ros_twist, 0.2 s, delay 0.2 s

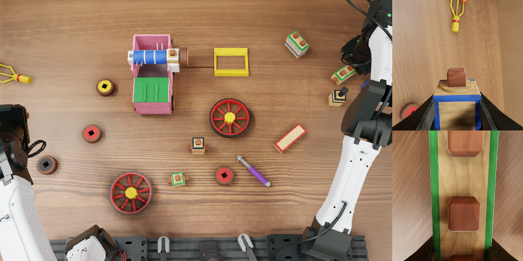R 514 -455 17, 11 -19 -98, -82 -57 2, 31. L 282 417 241, 65 35 -68, 74 -9 66, 31. Camera 20 23 905, 32 0 -95, -2 -100 -1

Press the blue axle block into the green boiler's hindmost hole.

right_twist: {linear: {x: -0.012, y: 0.129, z: 0.060}, angular: {x: 0.39, y: -0.06, z: -0.05}}
right_gripper: {position: 0.000}
left_twist: {linear: {x: 0.085, y: -0.080, z: -0.009}, angular: {x: -0.14, y: -0.29, z: -0.29}}
left_gripper: {position: 0.000}
